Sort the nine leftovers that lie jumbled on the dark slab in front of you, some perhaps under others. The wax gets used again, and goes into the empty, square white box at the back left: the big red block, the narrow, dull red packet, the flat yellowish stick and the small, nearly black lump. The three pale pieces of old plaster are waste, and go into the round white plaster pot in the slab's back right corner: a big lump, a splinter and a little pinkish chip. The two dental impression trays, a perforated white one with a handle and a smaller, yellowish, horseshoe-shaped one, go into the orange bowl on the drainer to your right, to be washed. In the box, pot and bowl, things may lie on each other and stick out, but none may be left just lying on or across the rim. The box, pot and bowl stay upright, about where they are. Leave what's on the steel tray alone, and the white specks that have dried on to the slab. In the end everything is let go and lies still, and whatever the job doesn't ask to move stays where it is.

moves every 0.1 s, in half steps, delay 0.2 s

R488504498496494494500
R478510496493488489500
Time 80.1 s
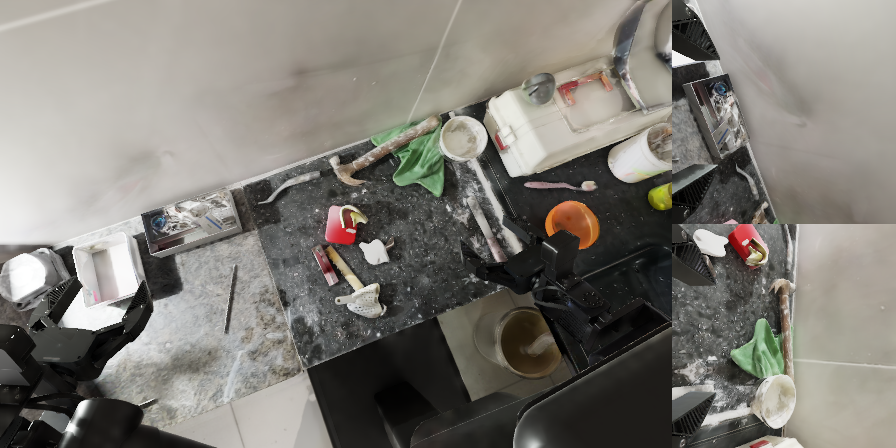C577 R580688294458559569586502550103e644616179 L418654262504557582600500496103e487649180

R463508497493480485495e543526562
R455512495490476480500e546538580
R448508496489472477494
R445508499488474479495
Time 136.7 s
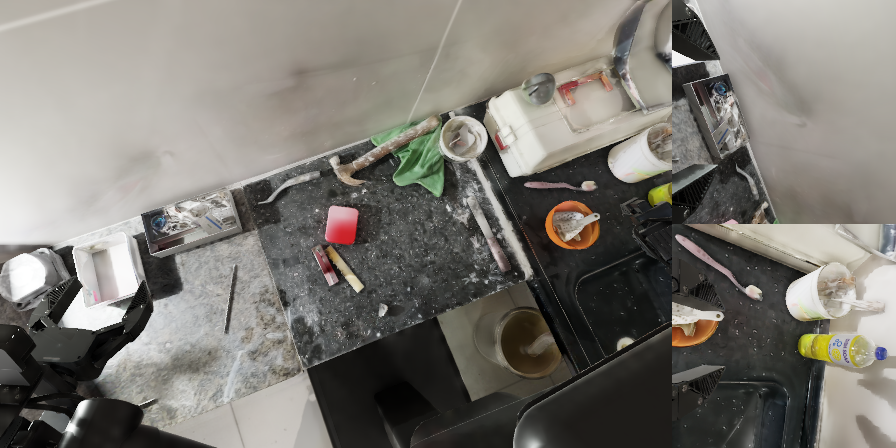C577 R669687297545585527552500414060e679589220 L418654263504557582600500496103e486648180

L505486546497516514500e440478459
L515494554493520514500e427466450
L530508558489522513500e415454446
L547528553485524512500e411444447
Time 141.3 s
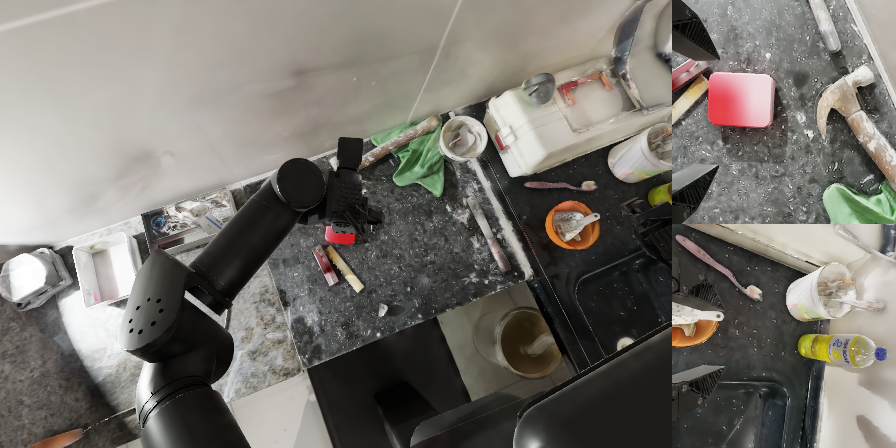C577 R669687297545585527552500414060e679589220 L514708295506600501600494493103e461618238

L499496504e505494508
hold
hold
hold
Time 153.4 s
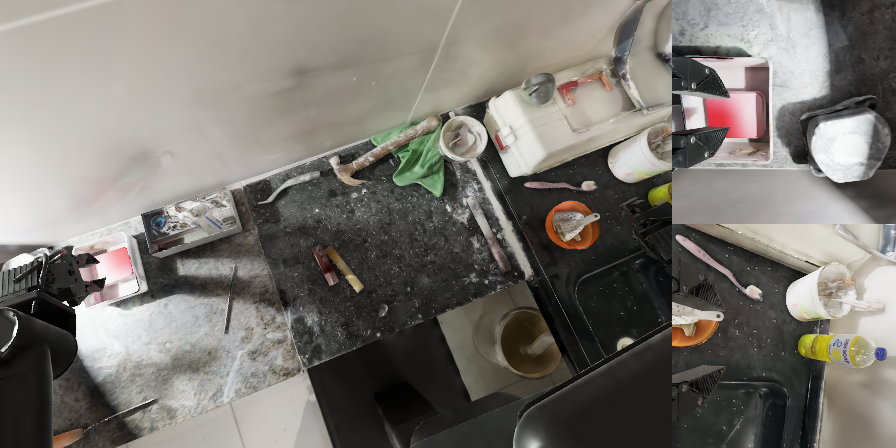C577 R669687297545585527552500414060e679589220 L380701265485597518465477591032e433609185

L587502536489524502500e496492511
L606500532485528505500e493488512
L623502525483532505500e493486514
L631502509482532502500e493484514
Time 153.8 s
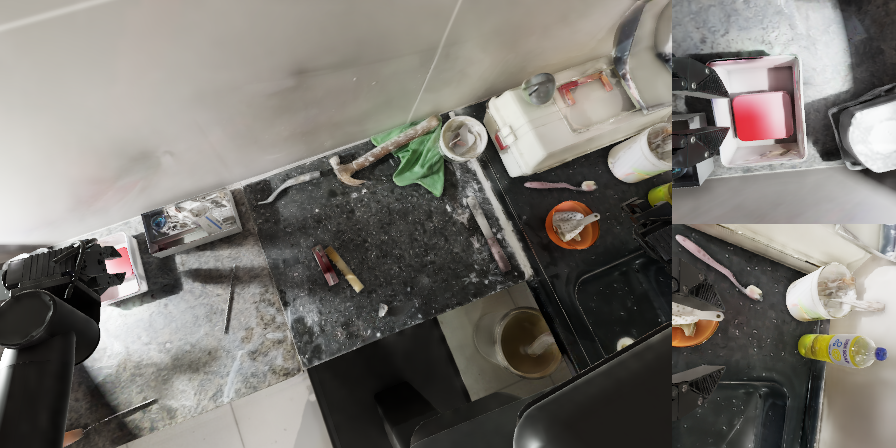C577 R669687297545585527552500414060e679589220 L393702270485598513476484596032e432607187

L631502492482532502500e491482512
L623502476482530502500e492482510
L612502466485526501500e493484508
L594498464487520500500e494486504
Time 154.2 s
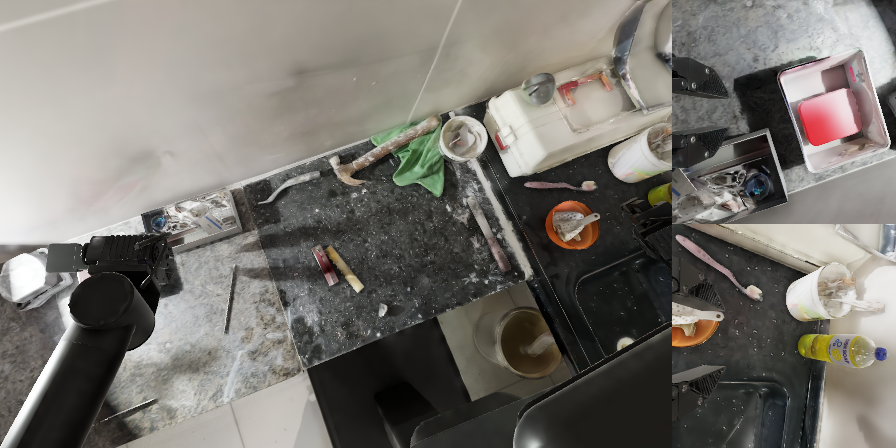C577 R669687297545585527552500414060e679589220 L419703269485599502498497600032e431604189

L569498467490514498500e497488503
L541498481494510500500e497492503
L513498492e499496502
hold
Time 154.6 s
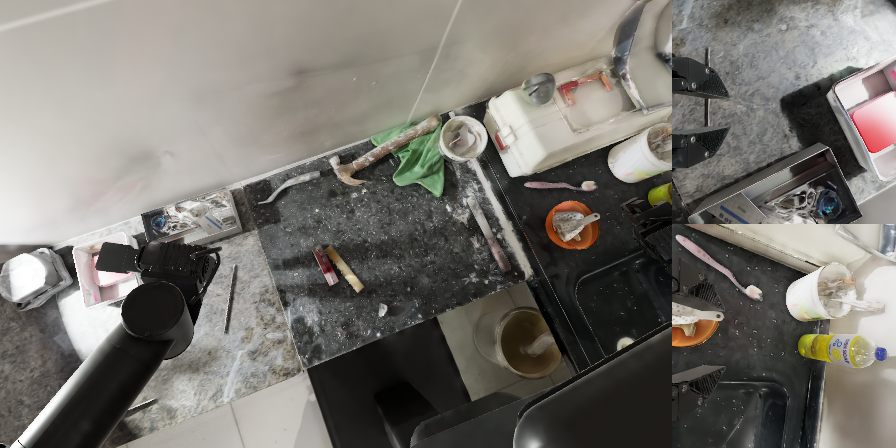C577 R669687297545585527552500414060e679589220 L436703262485599495510506599032e430602190

hold
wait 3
L525506507501504496500e501506509
L588516527502514490500e509520535
L670526553502530482500e521536571
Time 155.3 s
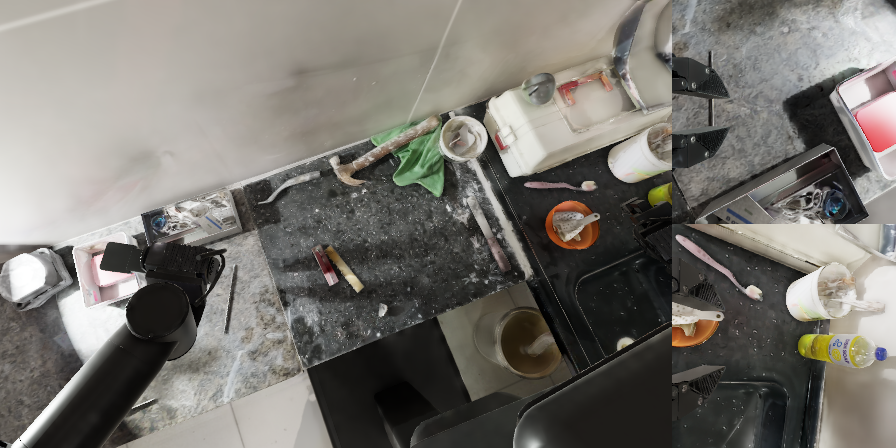C577 R669687297545585527552500414060e679589220 L438703261485599495512507599032e430602192

L738524564504548476500e532542605
L764512552504558478500e544534626
L758498527504564484500e554518639
L725490502503566491500e560500634
